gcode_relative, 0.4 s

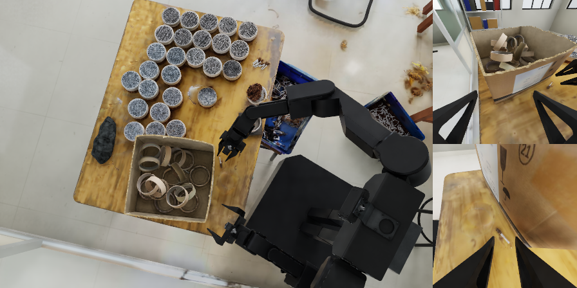R 474 15 49, 6 78 -63, 100 -4 5, 36. L 366 231 137, 93 1 -37, 0 -100 -1, 99. Camera 405 178 1413, 9 -14 -99, -85 -53 0

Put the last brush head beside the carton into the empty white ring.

T1 G91 G1 X2.5 Y2.5 Z-9.8 A0.1 B-0.3 C0.5 S36.2
